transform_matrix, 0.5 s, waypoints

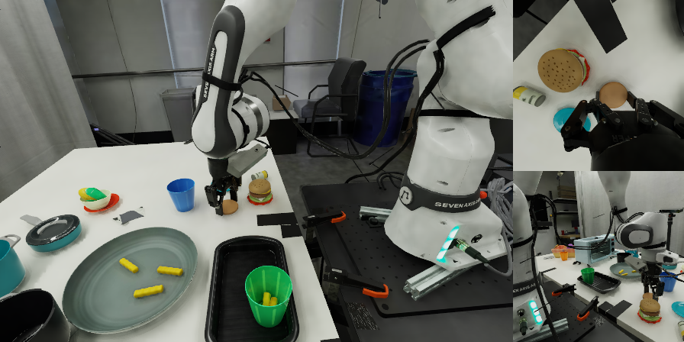R 421 -218 14, 0 0 -100, 57 82 0, 64. Camera 365 380 449, -5 -88 -48, -100 8 -4
matrix: -0.823 0.568 -0.002 0.421 0.568 0.823 -0.002 -0.218 0.001 -0.003 -1.000 0.014; gripper: 0.064

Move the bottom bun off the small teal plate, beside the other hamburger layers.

matrix: -0.815 0.580 0.003 0.425 0.580 0.815 0.001 -0.221 -0.002 0.003 -1.000 0.014; gripper: 0.076
